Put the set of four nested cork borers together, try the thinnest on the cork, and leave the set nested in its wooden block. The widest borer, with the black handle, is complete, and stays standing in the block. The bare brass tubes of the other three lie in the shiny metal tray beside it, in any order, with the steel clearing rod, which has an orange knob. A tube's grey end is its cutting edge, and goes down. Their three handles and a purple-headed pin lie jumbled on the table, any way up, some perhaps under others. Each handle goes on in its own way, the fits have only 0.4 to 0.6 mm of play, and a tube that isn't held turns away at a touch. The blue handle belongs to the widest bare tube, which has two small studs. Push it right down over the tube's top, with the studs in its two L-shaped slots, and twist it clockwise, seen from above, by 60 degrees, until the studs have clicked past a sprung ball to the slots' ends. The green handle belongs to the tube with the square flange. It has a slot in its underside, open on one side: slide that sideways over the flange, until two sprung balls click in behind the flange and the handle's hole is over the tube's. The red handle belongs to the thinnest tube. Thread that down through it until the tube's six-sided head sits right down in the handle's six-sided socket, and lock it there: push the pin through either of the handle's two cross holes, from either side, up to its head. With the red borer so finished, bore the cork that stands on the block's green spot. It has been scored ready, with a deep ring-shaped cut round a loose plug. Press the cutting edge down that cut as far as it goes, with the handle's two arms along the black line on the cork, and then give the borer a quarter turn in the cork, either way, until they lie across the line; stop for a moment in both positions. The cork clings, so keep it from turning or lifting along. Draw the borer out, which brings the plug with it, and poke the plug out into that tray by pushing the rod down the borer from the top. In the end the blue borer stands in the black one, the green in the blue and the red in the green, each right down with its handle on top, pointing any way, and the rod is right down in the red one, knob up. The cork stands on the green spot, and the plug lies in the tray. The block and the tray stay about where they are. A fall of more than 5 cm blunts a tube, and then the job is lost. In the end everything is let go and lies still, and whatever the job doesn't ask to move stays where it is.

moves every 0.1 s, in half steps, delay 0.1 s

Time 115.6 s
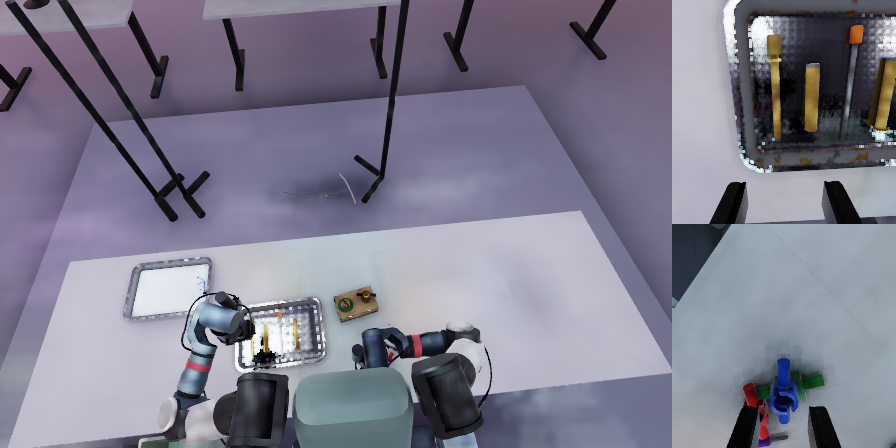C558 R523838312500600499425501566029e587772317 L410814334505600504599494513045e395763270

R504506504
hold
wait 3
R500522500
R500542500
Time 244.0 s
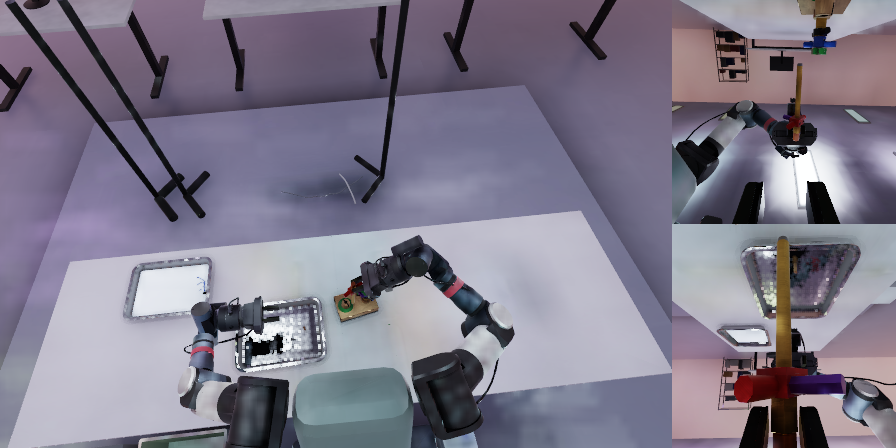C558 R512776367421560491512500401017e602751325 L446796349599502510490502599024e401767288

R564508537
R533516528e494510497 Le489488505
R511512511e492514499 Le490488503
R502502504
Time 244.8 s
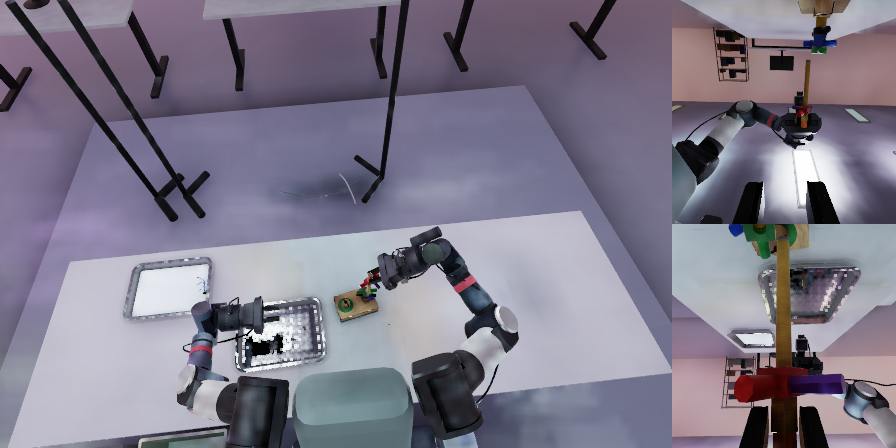C558 R521778373420560491511499401017e604750324 L446796349599502510490502599024e400766288

hold
hold
R500502516
R500506534
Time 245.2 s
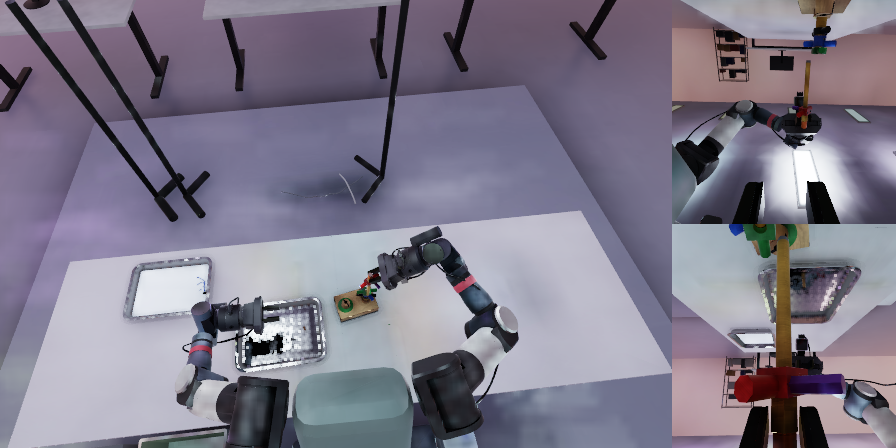C558 R521778373420560491511499401017e603750324 L446796349599502510490502599024e400766288

R497508530
R496510518
R499512506
R500512502
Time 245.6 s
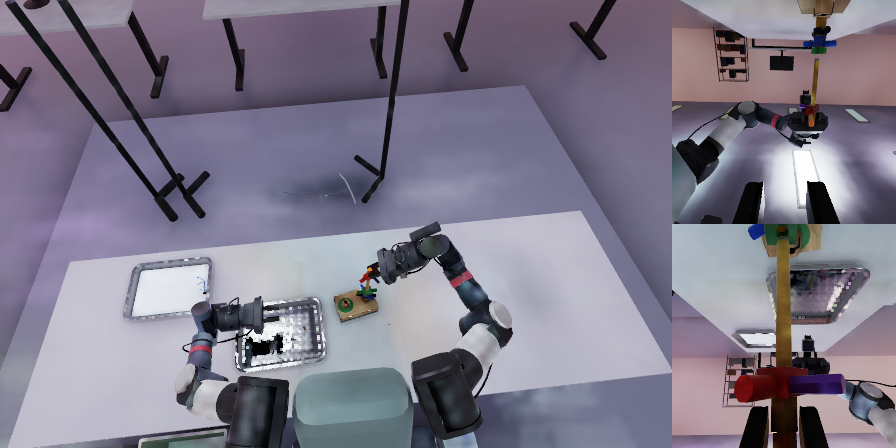C558 R521780378420560491511500401017e600751327 L446796349599502510490502599024e400766288

R500508500
R500506500
hold
hold
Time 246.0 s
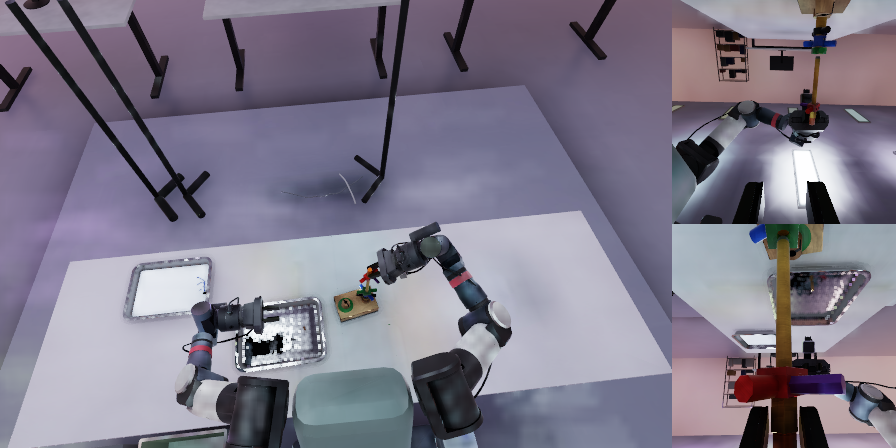C558 R521781378420560491511499401017e600751327 L446796349599502510490502599024e400766288

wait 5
R500502500
R500504500
R500506500
R500506500
R500504500
R500504500
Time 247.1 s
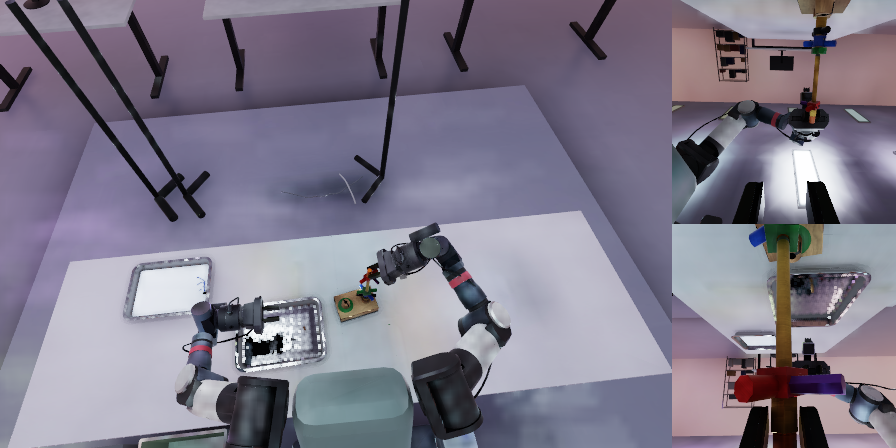C558 R521782378420560491511499401017e600751327 L446796349599502510490502599024e400766288

R500504500
R500504498
R500504500
R500504500
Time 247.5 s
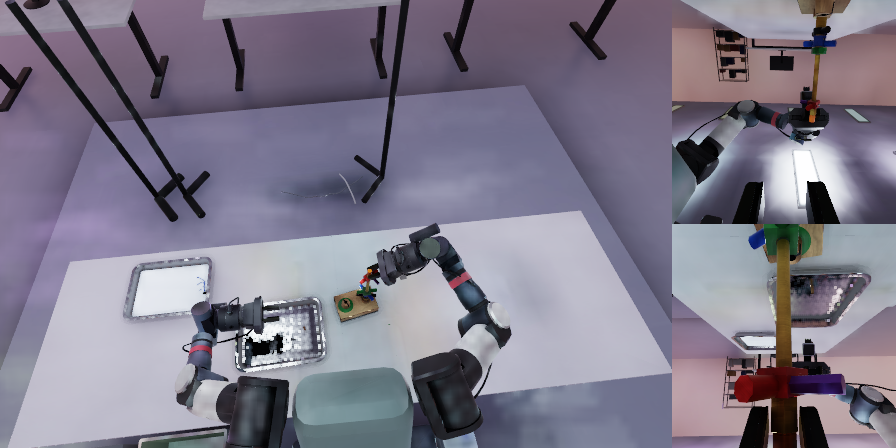C558 R521783378420560491511499401017e600752327 L446796349599502510490502599024e400766288

R500506500
R500506500
R500506500
hold
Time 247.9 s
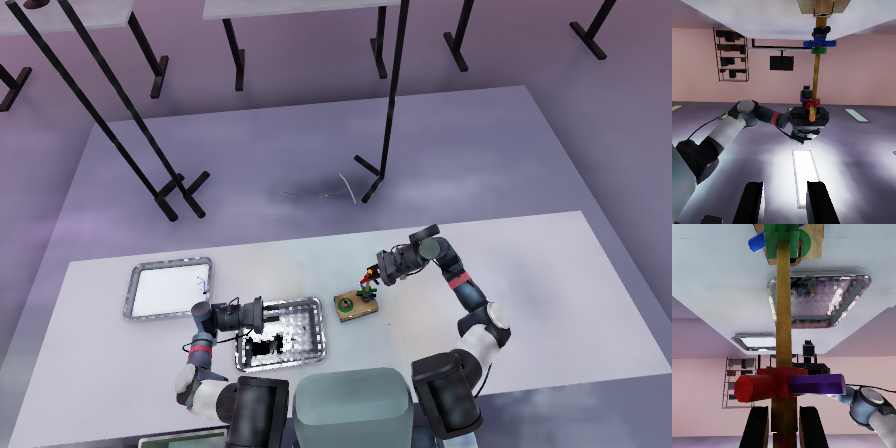C558 R521784378420560491511499401017e600752326 L446796349599502510490502599024e400766288

R500502500
R500504500
hold
hold
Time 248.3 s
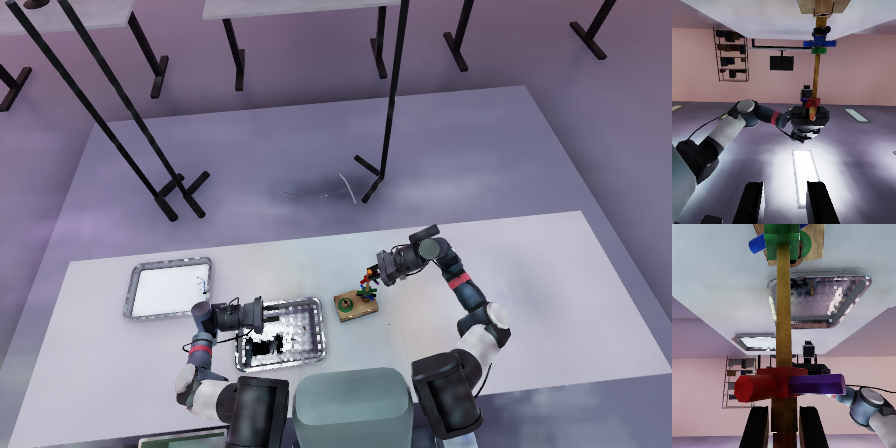C558 R521784378420560491511499401017e599752326 L446796349599502510490502599024e400766288

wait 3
R500516500
R500532500
R500558498
R500572498
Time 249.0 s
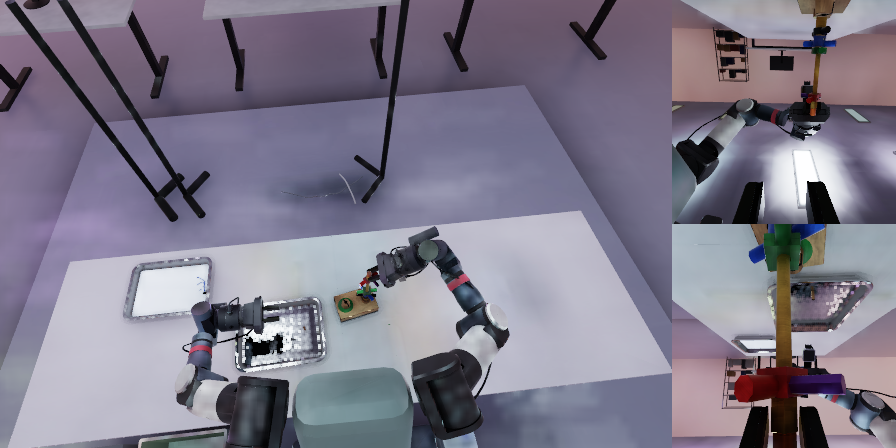C558 R521790379420560491511500401017e598755326 L446796349599502510490502599024e400766288

R500582498
R498580498
R498570498
R498560498
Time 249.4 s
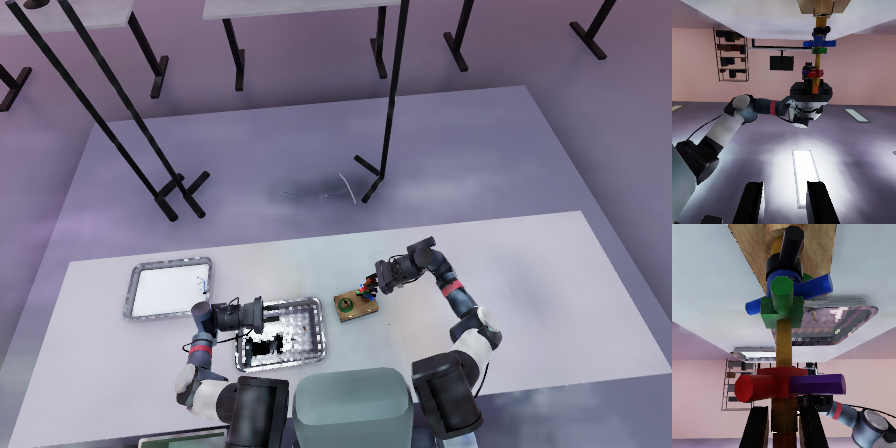C558 R521806378420560491511500401017e594760324 L446796349599502510490502599024e400766288

R500540500
R500526498
R500510498
hold
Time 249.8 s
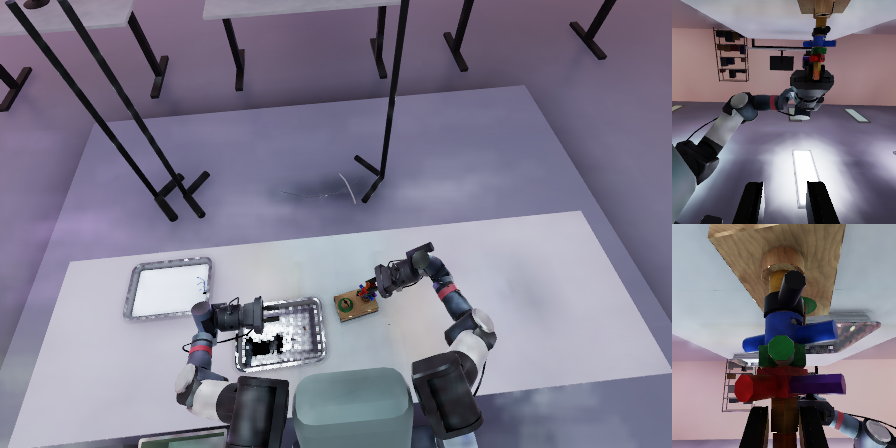C558 R521812378420560491511500401017e592762324 L446796349599502510490502599024e400766288

hold
hold
R500500500500500500519
R500500500500500500519
R500500500500500500516
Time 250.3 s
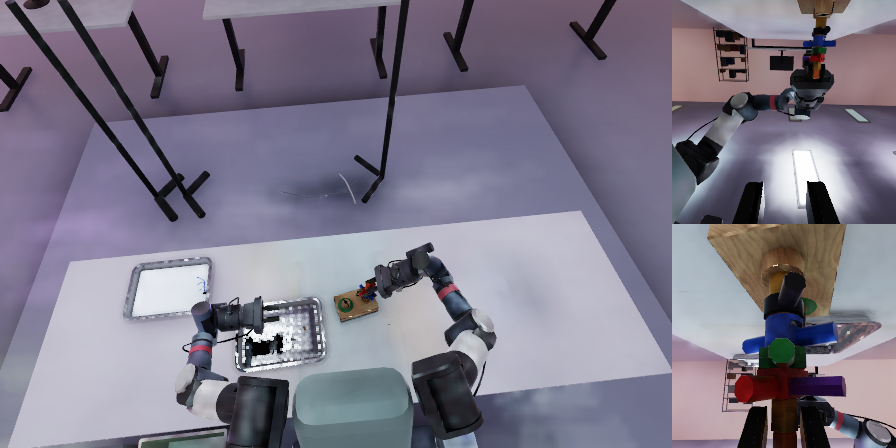C558 R521812378420560491511500401026e592762324 L446796349599502510490502599024e400766288

hold
hold
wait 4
R520486502
R540472504
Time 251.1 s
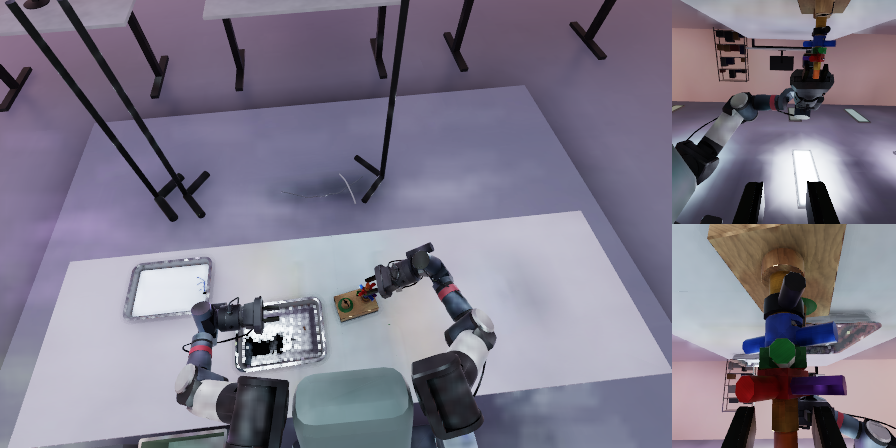C558 R522812378420560491511499401034e593761324 L446796349599502510490502599024e400766288

R561454509
R571446510
R559454508
R544468507
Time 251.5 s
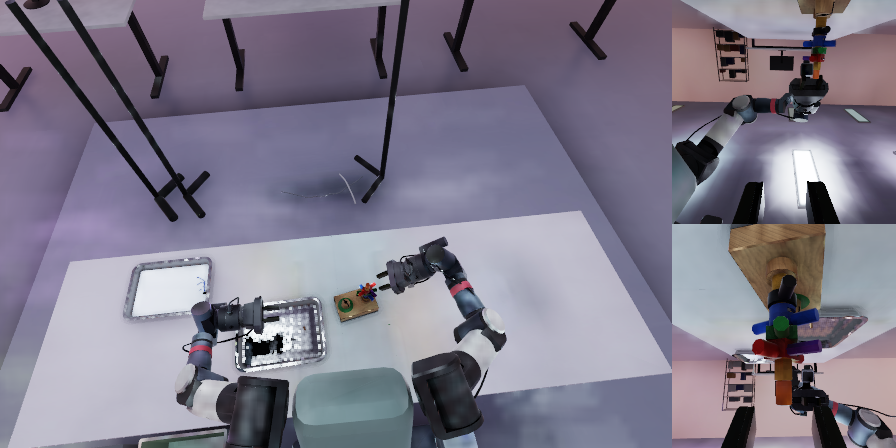C558 R534802380420560491511500401034e598757323 L446796349599502510490502599024e400766288

R522486502
R510494503
hold
hold
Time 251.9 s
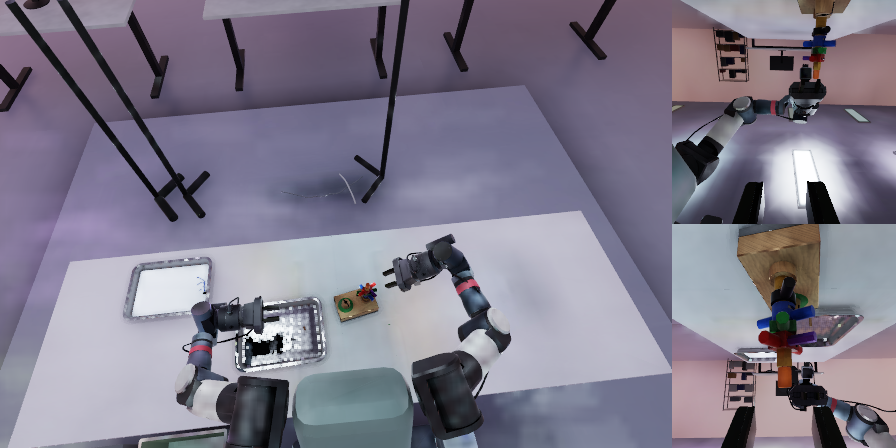C558 R537801380420560491511499401034e600755323 L446796349599502510490502599024e400766288

hold
hold
hold
hold
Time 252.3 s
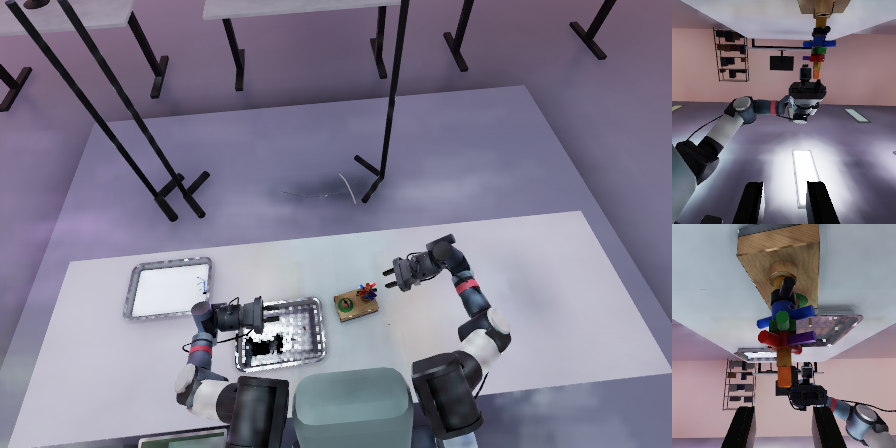C558 R537801380420560491511499401034e600755323 L446796349599502510490502599024e400766288

hold
hold
hold
hold
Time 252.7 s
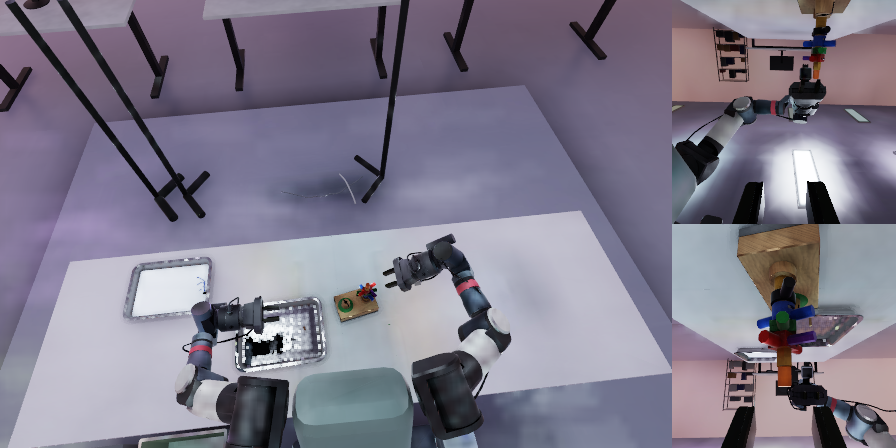C558 R537801380420560491511499401034e600755323 L446796349599502510490502599024e400766288

hold
hold
hold
hold
